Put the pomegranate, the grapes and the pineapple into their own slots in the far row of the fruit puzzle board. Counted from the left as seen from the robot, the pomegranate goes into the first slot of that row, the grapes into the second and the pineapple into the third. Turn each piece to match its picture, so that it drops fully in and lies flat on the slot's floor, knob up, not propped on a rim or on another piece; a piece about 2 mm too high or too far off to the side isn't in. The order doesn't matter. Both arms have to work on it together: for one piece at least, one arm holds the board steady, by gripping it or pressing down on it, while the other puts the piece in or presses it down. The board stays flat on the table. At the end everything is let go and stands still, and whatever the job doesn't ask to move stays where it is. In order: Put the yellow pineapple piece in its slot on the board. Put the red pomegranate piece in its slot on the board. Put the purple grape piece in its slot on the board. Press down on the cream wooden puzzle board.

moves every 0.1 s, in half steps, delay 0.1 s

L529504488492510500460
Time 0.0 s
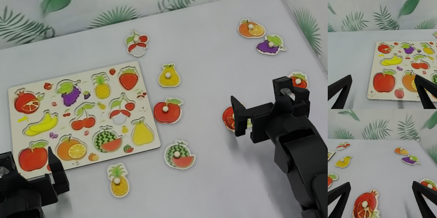C562 R545671354474534590596497529099e589671241 L433672320473535590596502528099e457671201

L559508478482520499460
L554502479487518500464
L553500476487520500484
L561504472484524499500
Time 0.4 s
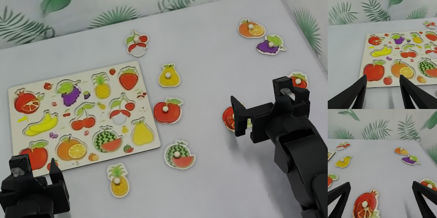C562 R545671354474534590596497529099e589671241 L442675316482545587598503519050e458671198

L551500476487520500500
L553502476487518500500
L562504475484522499500
L555504477488520498500
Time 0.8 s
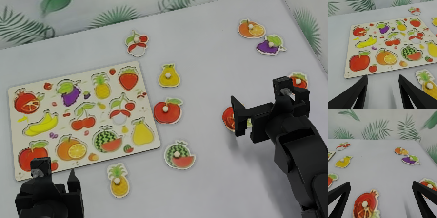C562 R545671354474534590596497529099e589671241 L452676312494555583600503506049e456670196

L551502476487520500500
L561506470481524501500
L553502478487520500500
L548500479490516499500
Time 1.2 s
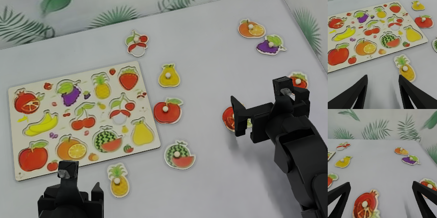C562 R545671354474534590596497529099e589671241 L464677307505565576600501492049e455670196

L547504477485516500500
L548500479488518498500
L538498484494514498500
L521504500498508499500
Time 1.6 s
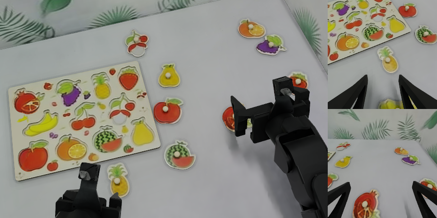C562 R545671354474534590596497529099e589671241 L472678303513571569598499482049e455670196

L512510510
L509514513
L507514517
L506512516
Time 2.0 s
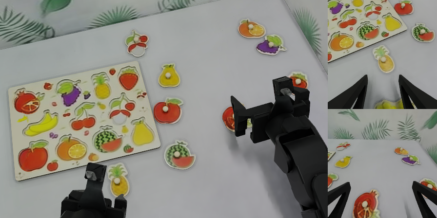C562 R545671354474534590596497529099e589671241 L473680303515572568598498480049e455670197

L507510517
L507510517
L510506516
L509502511
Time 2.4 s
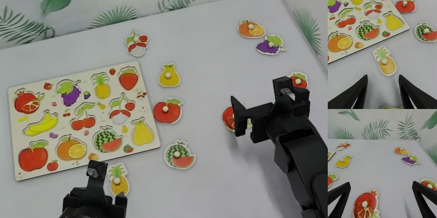C562 R545671354474534590596497529099e589671241 L473682305514572568598499480049e455670198

L510498507
L510498507
L510498507
L510498507
L507498506
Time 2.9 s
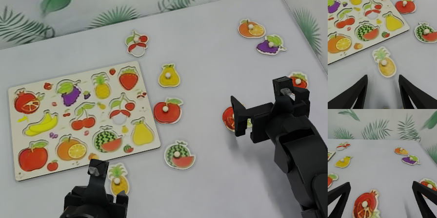C562 R545671354474534590596497529099e589671241 L474683306515572568598499480049e455670199

L503498503
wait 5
L502512513500500500491
L505522525500500500491
L506526527498500499494
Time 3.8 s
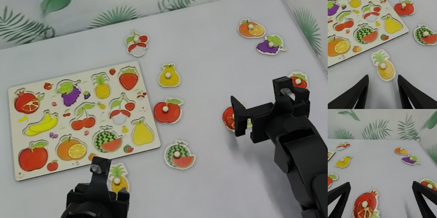C562 R545671354474534590596497529099e589671241 L475683308515571568598499479043e456670200

L507524519
L504518514
L503516509500500500488
L501512511500500500488
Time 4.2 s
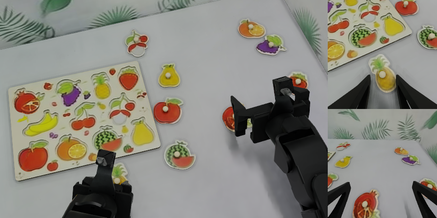C562 R545671354474534590596497529099e589671241 L476687312515572568598499479037e456671204

L502514509498500499494
L501514511
L503512511
L503510505
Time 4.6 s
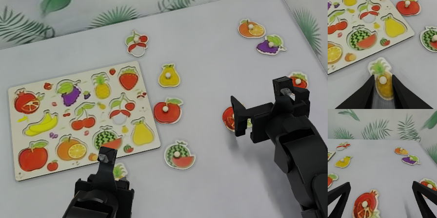C562 R545671354474534590596497529099e589671241 L476689314515572568598499479027e457671205

L501504502
hold
hold
hold
L498502499500500500472
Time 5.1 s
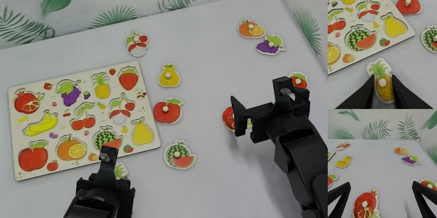C562 R545671354474534590596497529099e589671241 L476690315515572568598499479027e457671206

L498502499500500500472
L498502499500500500485
L498502499500500500490
L498502499500500500490
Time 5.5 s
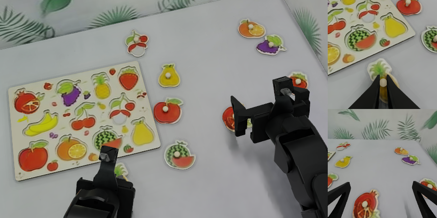C562 R545671354474534590596497529099e589671241 L476690315515572568598499479010e457671207

L498502499499500502490
L498480499506500502490
L498458499513500500490
L496436522508498500490
L492426546
L494436575506500500490
L494458584507500498490
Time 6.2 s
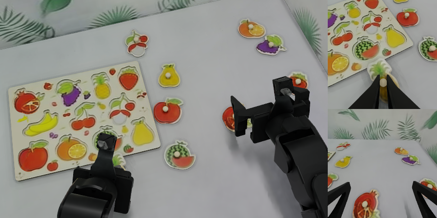C562 R545671354474534590596497529099e589671241 L476680320514570570598501479010e456671212

L492494569
L489508564494498498490
L491502570
L493498571
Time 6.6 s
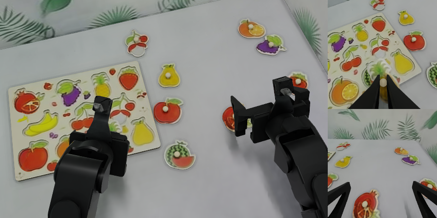C562 R545671354474534590596497529099e589671241 L474677335514569571598501479010e454670227

L493502571497498497490
L491506570
L493504571e484474566
L491504570496498499490e482470566
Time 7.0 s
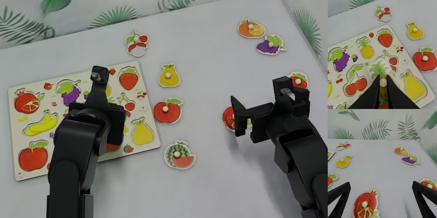C562 R545671354474534590596497529099e589671241 L471677349514570570598500480010e453666240

L489510570
L489512565
L496518561
L502522555496500499490
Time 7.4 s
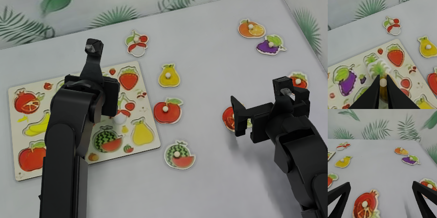C562 R545671354474534590596497529099e589671241 L468677363513570570598500482010e450660253

L501524546494500498490
L502520536
L503514524
L504518507e488488511
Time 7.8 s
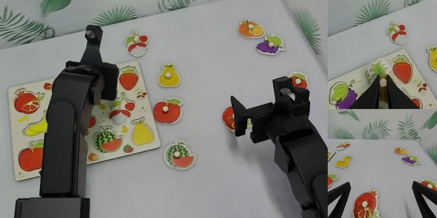C562 R545671354474534590596497529099e589671241 L467680371513571569598499482010e450655261

L502518499e485494502
L492520493
L473518492
L472518489
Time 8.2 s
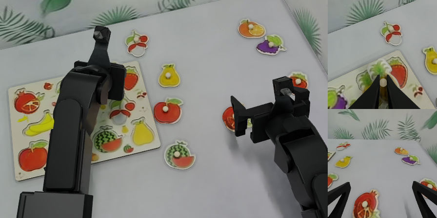C562 R545671354474534590596497529099e589671241 L470682372516571569598498480010e449654262

L478520489
L480522490
L481522488
L483520487
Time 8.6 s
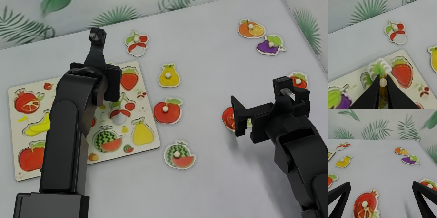C562 R545671354474534590596497529099e589671241 L469683372515570570598498480010e448654262

L487516488
L487516488
L488514490
L488514490
L490510491
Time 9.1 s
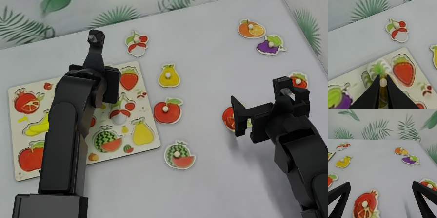C562 R545671354474534590596497529099e589671241 L468684372515571569598499481010e448654261

L495506494
hold
hold
hold
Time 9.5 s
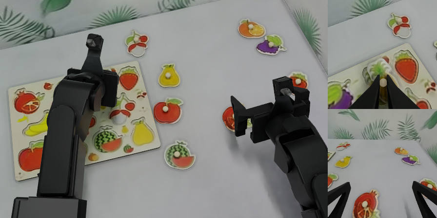C562 R545671354474534590596497529099e589671241 L467686371514572568598499481010e447654260

L494502500
L488506498
L484508497
L485508495
L491512495
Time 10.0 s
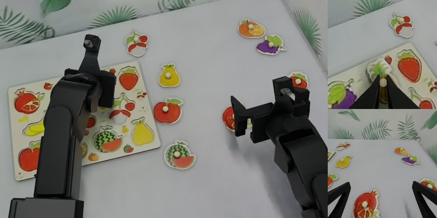C562 R545671354474534590596497529099e589671241 L465686371514571569598500481010e446654260

L493516496
L495516494
L495512494
L497508497
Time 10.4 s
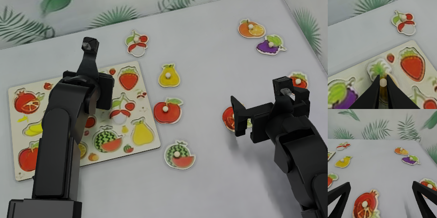C562 R545671354474534590596497529099e589671241 L464688370514571569598500481010e446654260

L498504499
L498504499
hold
hold
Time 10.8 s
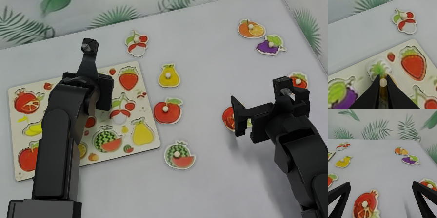C562 R545671354474534590596497529099e589671241 L464688370514571569598499481010e446655259

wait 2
L501502498
L503502497500498500490
L503502497
L506504495
L507504496
L508504494
L507504496
L507504496
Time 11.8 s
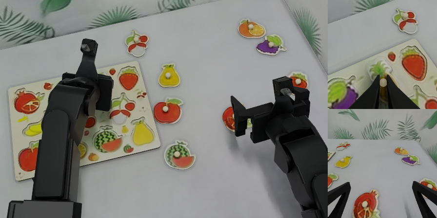C562 R545671354474534590596497529099e589671241 L464688370514571569598499481010e446655259

L507502498
L507502498
L507504498
L504502499
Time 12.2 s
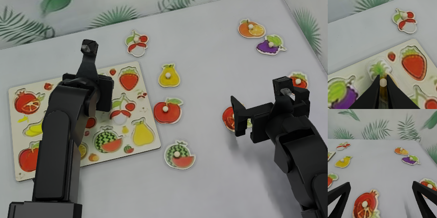C562 R545671354474534590596497529099e589671241 L464688370514571569598499481010e446655259

L501502498
hold
L502502499
L507502498498502501490
L505502497
L504502499
hold
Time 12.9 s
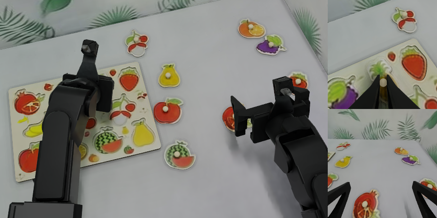C562 R545671354474534590596497529099e589671241 L464688369514571569598499481010e446655259

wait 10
L502502499501504498490
L504502499
L499502498
hold
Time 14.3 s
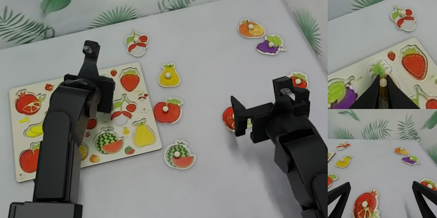C562 R545671354474534590596497529099e589671241 L465689369514572568598499480010e446655259

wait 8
L499500502
hold
L499500502500500500514
L499500502500500500510
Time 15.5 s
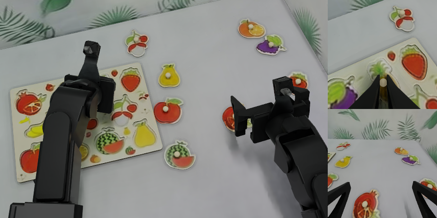C562 R545671354474534590596497529099e589671241 L465689369515572568598499480010e446655259

L499500502500500500508
hold
hold
L499496502
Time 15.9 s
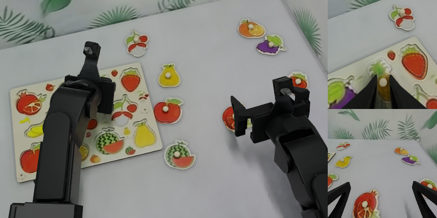C562 R545671354474534590596497529099e589671241 L465689369515572568598499480019e446655258

L499496502
L499496502
L499496502
L499496502
L499496502
hold
R517504526492510500460 L500484500506500502508
R533508550485518500460 L499468502510500501508
R536498567487522500466 L502462501510502501506
R534496569487522502486 L511462491506512502524
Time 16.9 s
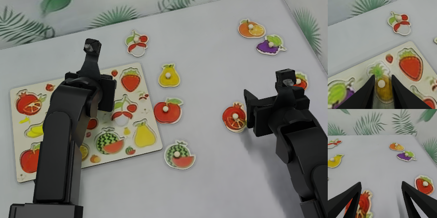C562 R549673359481541589598498522058e587671245 L466686369516569570598499479026e446655258

R533506564485522502500 L524460482501520502523
R531508562485522502500 L522458482501520504513
R531506564485522502500 L537472480501522502500
R533508564483522501500 L551482476501524502500
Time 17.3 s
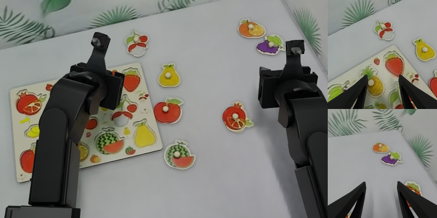C562 R557673370495550586600499506050e583670258 L472678367525569568594499466048e445655258

R530508561483520501500 L552492474499524502500
R531506562483520501500 L557498471499524502500
R537508565483522501500 L559502470499524502500
R537506565485522502500 L561502470499522502500
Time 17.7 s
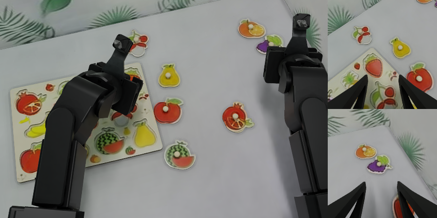C562 R564675382507560579600499492050e579667270 L483676362535569563587500451048e445655258

R519504539491512502500 L564502469499524502500
R507504512 L571500467500526500500
R504504499 L569500473500524500500
R504506499 L575500473498526499500
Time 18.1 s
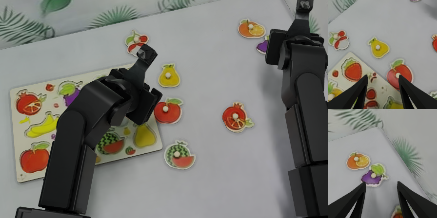C562 R566675388511564576599500485050e576664278 L494677357544570556578502437048e446655258

R504504499 L578498469498528499500
R504504499 L570496475500524500500
R504502499 L570496477500522500500
L575496474500526500500
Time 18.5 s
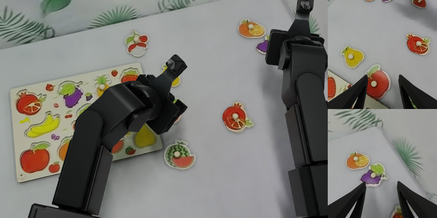C562 R566675388512564576599500485050e576664278 L507677351553571547565501424048e448655260

L571494478500524500500e509486526
L566494482500522500500e508482530
L553496485501522502500
L548498487499518502500
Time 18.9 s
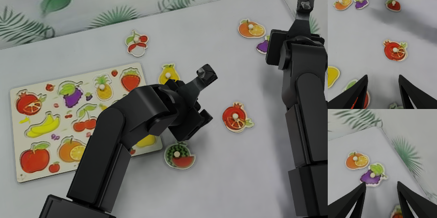C562 R567675388512564576599500485050e576664278 L519677345560571537552501415048e450654263

L547498489500516500500
L533494495501510498500
L520502504
L516508509e501486517
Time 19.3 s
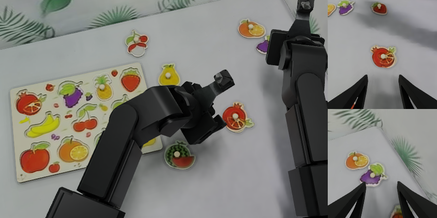C562 R567675388512564576599500484050e576664278 L526678343563571531544500410048e452652266

L520510510e500484521
L514508510
L510508509
L515508507
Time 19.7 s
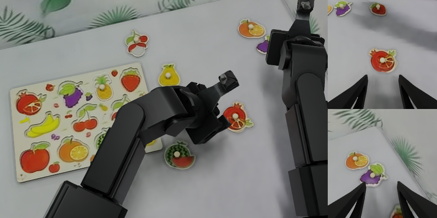C562 R567675388512564576599500484050e576664278 L528680344563571531544500410048e452651268

L517506507
L515502507
L508498507e498488514
L507496506e496488513
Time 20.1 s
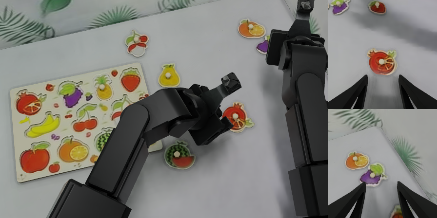C562 R567675388512564576599500484050e576664278 L530682344564571530544499410048e453650268

L500494506
L498496506
L496498505
L496498505
L497498503
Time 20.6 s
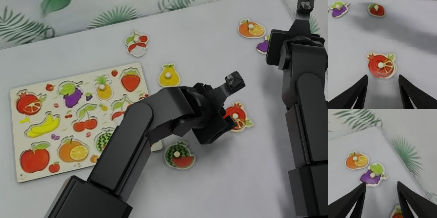C562 R567675388512564576599500484050e576664278 L532681345564571530543500410048e453649270

hold
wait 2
L510514507499500502491
L519524514499500502491
L521528513498500501495
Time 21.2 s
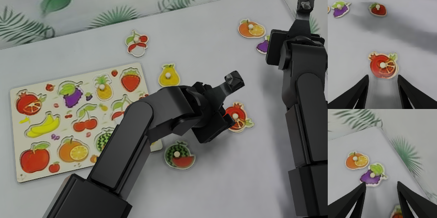C562 R567675388512564576599500484050e576664278 L531683346563571531544501410042e454649271

L529516509
L525510506
L517510505500500500488
L517510505500500500488e504486516
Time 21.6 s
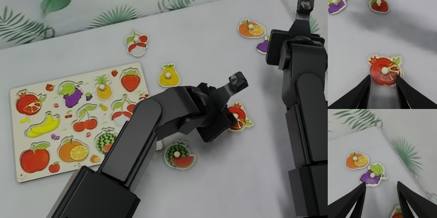C562 R567675388512564576599500484050e576664278 L534687348563572531544500410037e456647273

L520508504501502498493e503482518
L515508505
L511512503
L515510498
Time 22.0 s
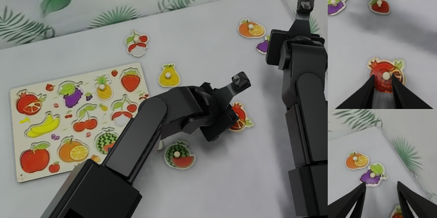C562 R567675388512564576599500484050e576664278 L536689349563571531544501410027e457645276

L517500499
L513498498
L509498498
L509498498
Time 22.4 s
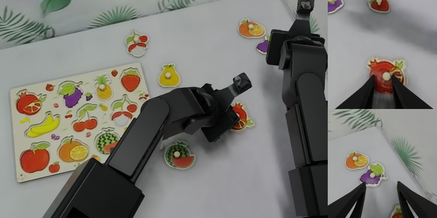C562 R567675388512564576599500484050e576664278 L537689349563571531544500410027e458645276

L509498498
L509498498
L506498500
hold
hold
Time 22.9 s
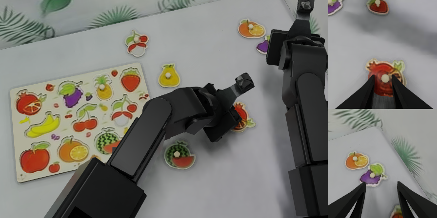C562 R567675388512564576599500484050e576664278 L538689349563571531543500410027e458645276

hold
L500496500
L500494500
L506494500
L511494499
L511496497
L507496498
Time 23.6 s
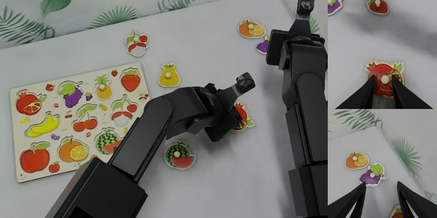C562 R567675388512564576599500484050e576664278 L538689349563571531544500410027e459644276

L502498499500500500473e496494505
L501500498500500500473
L498498499499500502486
L493498502500498500490
